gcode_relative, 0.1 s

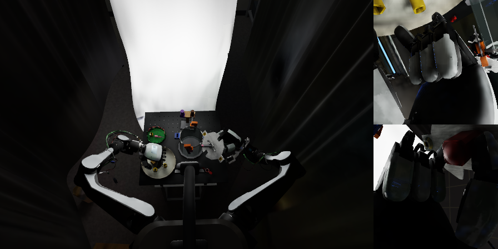R 351 -138 212, -36 77 54, -91 -42 -1, 26, tips 40 97 69, 43 48 76, 23 76 1, 39 72 -12, 53 71 -25. L 312 184 49, -70 -5 -71, 6 -100 2, 25, tips 33 -99 76, 36 -52 82, 15 -76 10, 30 -76 -4, 44 -76 -15. Camera -127 35 1157, 54 -3 -84, -4 -100 1

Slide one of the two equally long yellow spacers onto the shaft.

T1 G91 G1 X0.0 Y0.0 Z0.0 A0.0 B0.0 C0.0 S0.0
T2 G91 G1 X0.0 Y0.0 Z0.0 A0.0 B0.0 C0.0 S31.1
